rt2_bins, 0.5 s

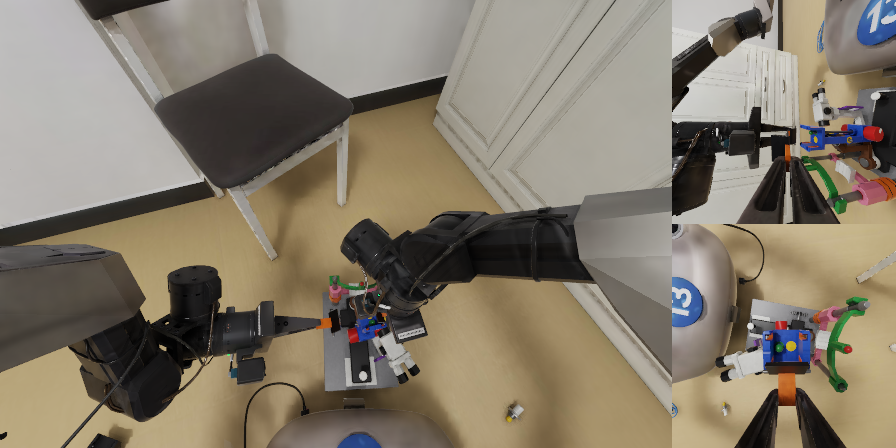R 331 -64 340, 3 -7 -100, 98 22 1, 15. L 300 79 385, 14 -94 -30, -10 29 -95, 5. Camera 230 40 823, 51 0 -86, -1 -100 0

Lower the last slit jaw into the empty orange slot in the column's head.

0 128 128 120 130 130 126 255 128 128 128 128 128 128 255
